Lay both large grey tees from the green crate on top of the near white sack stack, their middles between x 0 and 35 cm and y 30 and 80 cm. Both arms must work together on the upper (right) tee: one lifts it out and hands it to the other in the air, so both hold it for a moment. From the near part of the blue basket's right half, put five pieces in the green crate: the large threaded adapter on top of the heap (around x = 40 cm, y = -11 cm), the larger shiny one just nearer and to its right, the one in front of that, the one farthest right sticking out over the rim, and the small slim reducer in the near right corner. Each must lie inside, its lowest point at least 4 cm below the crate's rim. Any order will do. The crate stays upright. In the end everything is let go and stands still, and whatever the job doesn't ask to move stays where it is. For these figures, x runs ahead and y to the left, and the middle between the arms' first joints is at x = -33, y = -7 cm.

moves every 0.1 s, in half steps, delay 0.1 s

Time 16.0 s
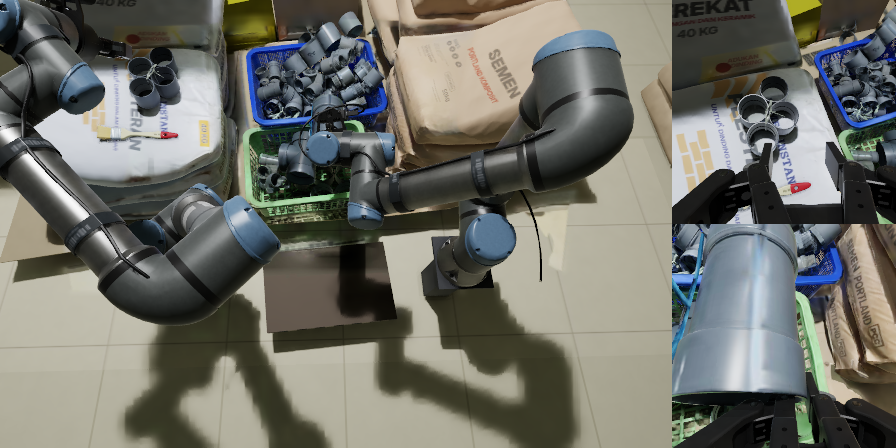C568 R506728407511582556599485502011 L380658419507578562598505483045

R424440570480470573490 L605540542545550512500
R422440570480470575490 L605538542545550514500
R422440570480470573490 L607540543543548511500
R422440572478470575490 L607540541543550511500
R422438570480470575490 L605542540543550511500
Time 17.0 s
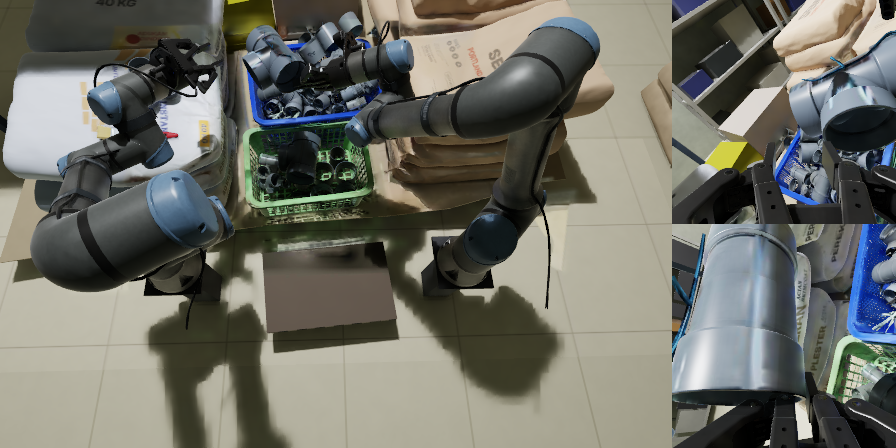C568 R472700438411545513546584527011 L426675438555531578559552438042

R487492511495494512490 L523510508508510503500
R493496508500498506490 L510504505504504502500
R500500500
hold
hold
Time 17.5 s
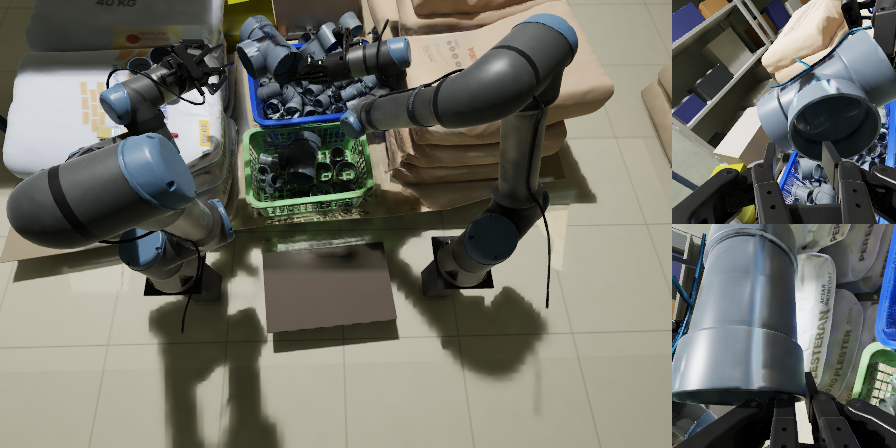C568 R470698440407536509537589526011 L431677440560527575553557437042

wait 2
L507498509500500502500
L517498517498498504500
L530500532493498508500
L535504541493496508500
L535508545496498506500
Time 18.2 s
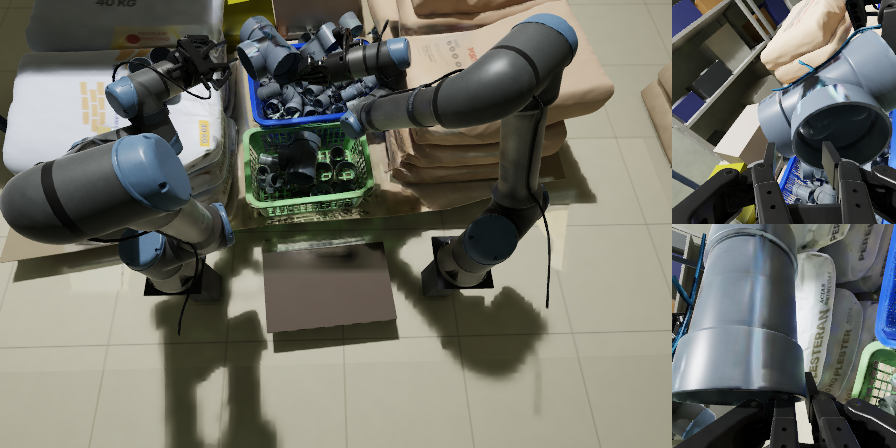C568 R470698440407536509537589526011 L435677444558531575552557437042

L531514541
L524514530
L520512524
L509504511
L504502504
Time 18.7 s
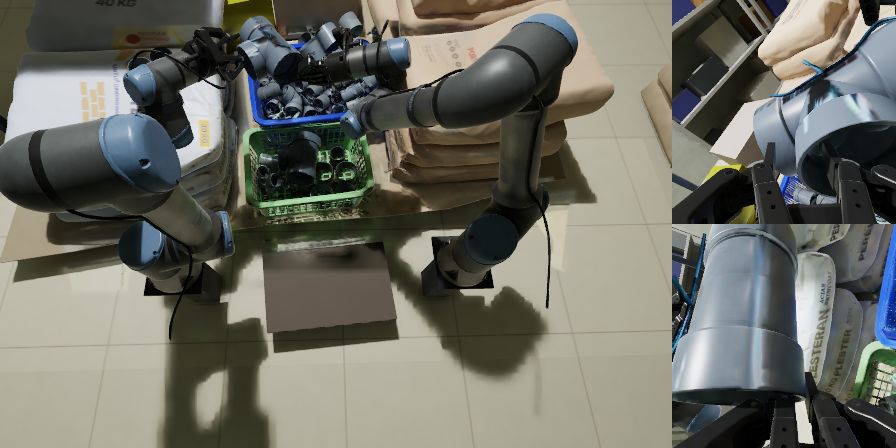C568 R470698440407536509537589526011 L440680451557532575551558436042

L498500498498500500460
L498500498498500500460
L498500500500500500460
L498498500500500500475
L498500500500500500491
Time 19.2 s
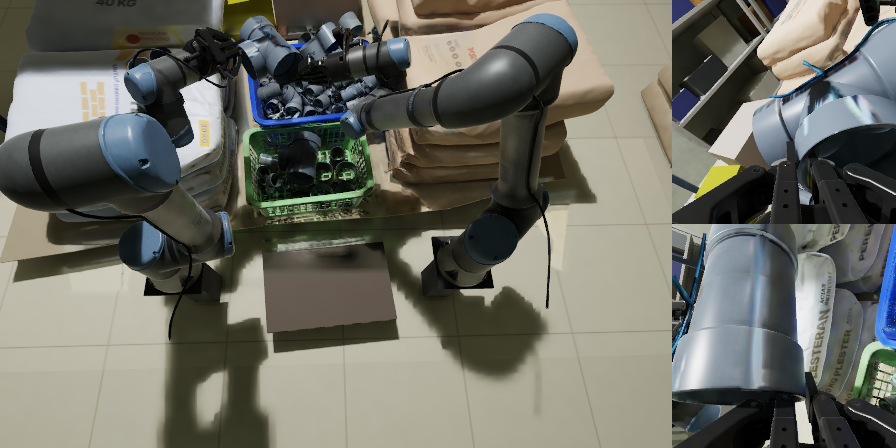C568 R470698440407536509537589526011 L441679451558533575551557436009

L498500500500500500493
L500500500500500500493
L500500500500500500493
hold
hold
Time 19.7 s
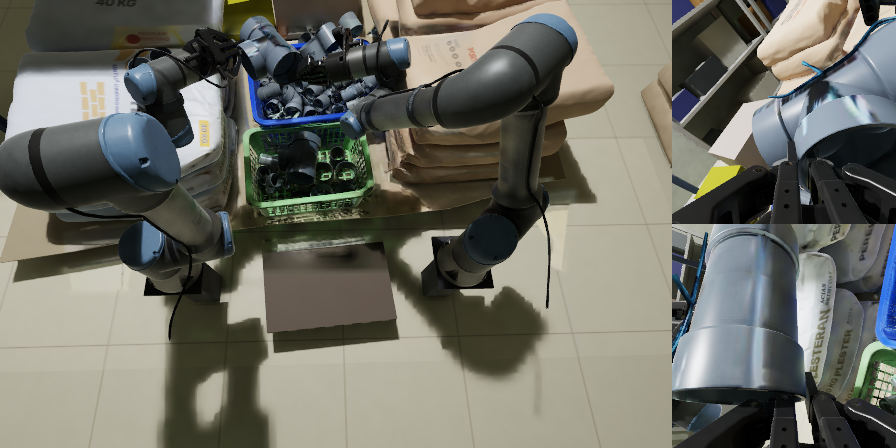C568 R470698440407536509537589526011 L441680451558533575551557436008

hold
R502502500500500500531
R502502500500500500531
R502500500500500500531
R502498500500500500520
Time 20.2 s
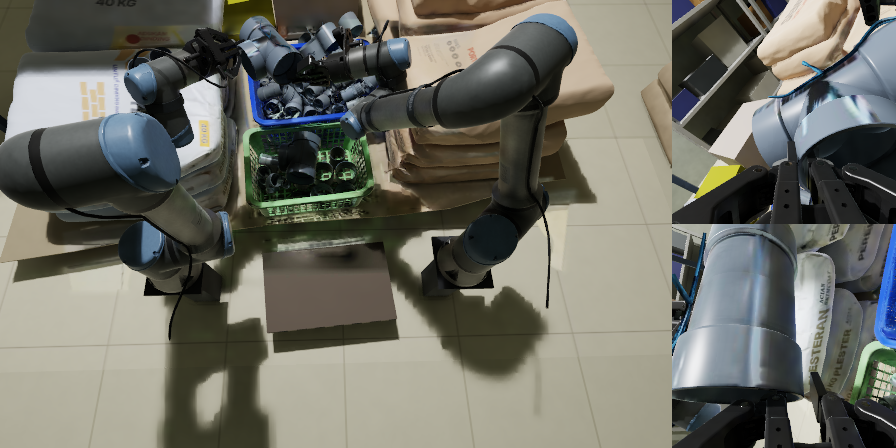C568 R470698440407536509537589526028 L441680451558533575551557436008

R516494499500500500508
R528488498
R550478496494510496500 L486496501500498500493
R561472495491518491500 L472492500500496500493
R566474497479540484500 L434484501500490500493
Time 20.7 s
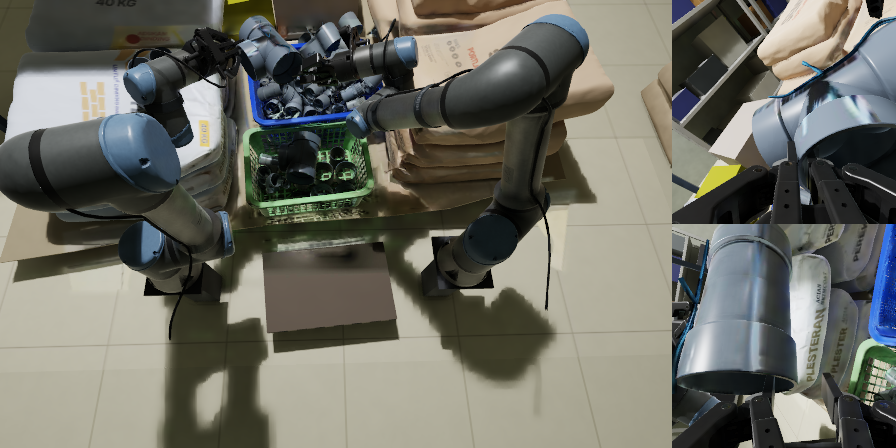C568 R476696440408538511540589523042 L439679451557533575551557436008

R562478503474554478500 L410478501500484502493
R553492514468568473529 L375472502500480502493
R548502528468568471529 L364470499500478502493
R539522543466570471527 L352472500500476502493
R534528553466570471515 L354476499502476502493
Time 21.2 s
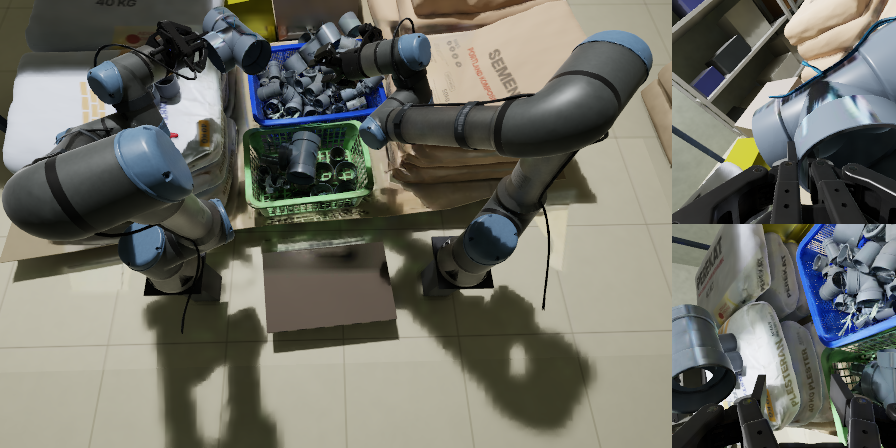C568 R489695443429560538557580482062 L415673451546533582559558444008

R530532558466570471500 L354482501502476502493
R530532558466570471500 L352484498500478502493
R529534560466570471500 L352488498500476502493
R529538560466570471500 L350488498500478502493
R530538558466570471500 L350494500502476502493
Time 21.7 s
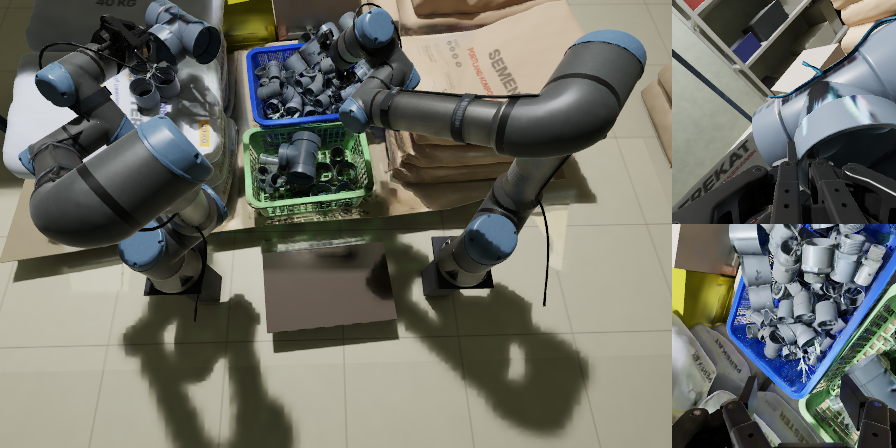C568 R496703456471584546549555432070 L382669451529534590567559456008

R530538558466570471500 L350496500500478502493
R530536558466572471500 L350502498500476502493
R530538558466572471500 L350500498500478500493
R528534552470566474500 L350502498500476500493
R524532548472558476500 L350500498502476502493
